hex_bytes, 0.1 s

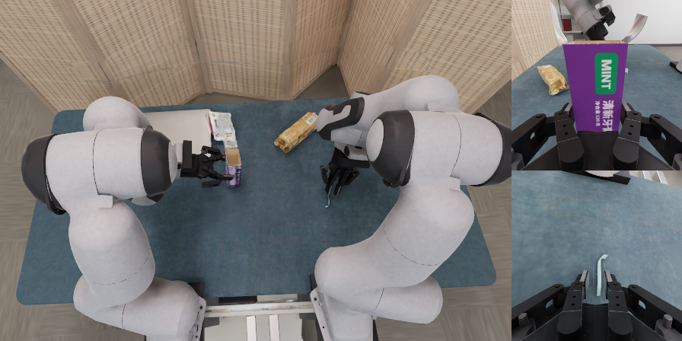R 247 1037 387, -19 79 -59, -97 -24 -1, 22. L -98 970 437, 94 33 7, 8 1 -100, 53. Camera 1078, -1 92 40, 100 1 0

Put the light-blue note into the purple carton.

7F37FA80E800800800BDB800800800800800800606
